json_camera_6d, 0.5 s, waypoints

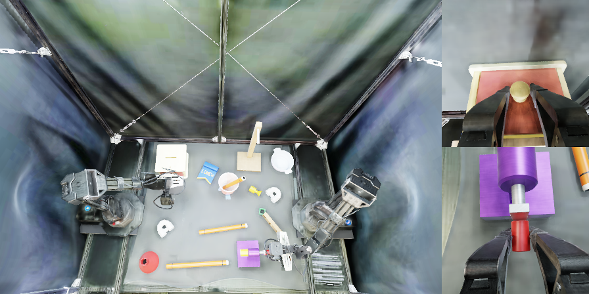R 207 470 1061, -66 36 66, -2 -89 46, 18. L -254 153 1230, -3 3 100, -100 1 -3, 24. Camera 1225, 3 -45 -89
{"right": {"position": [0.207, 0.470, 1.061], "rotation": [-0.752, -0.288, -0.593, -0.023, -0.887, 0.461], "gripper": 0.018}, "left": {"position": [-0.254, 0.153, 1.230], "rotation": [0.008, 1.000, -0.028, -0.999, 0.007, -0.034], "gripper": 0.024}}

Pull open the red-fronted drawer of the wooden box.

{"right": {"position": [0.207, 0.470, 1.061], "rotation": [-0.752, -0.289, -0.593, -0.023, -0.887, 0.461], "gripper": 0.000}, "left": {"position": [-0.252, 0.211, 1.200], "rotation": [0.007, 1.000, -0.026, -0.999, 0.006, -0.034], "gripper": 0.000}}
